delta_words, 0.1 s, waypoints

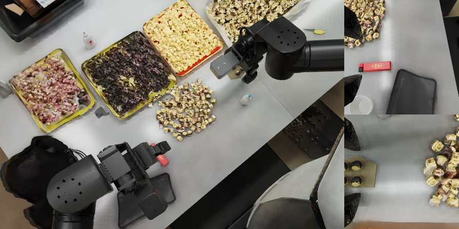R 216 954 354, 0 100 1, -59 -1 81, 68. L -46 855 64, 26 95 17, -80 31 -51, 58. Camera 961, 0 98 21, 100 0 0

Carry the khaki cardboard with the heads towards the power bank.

R right 1 down 5 near 1 tipaway 0 close 1 L right 0 open 1
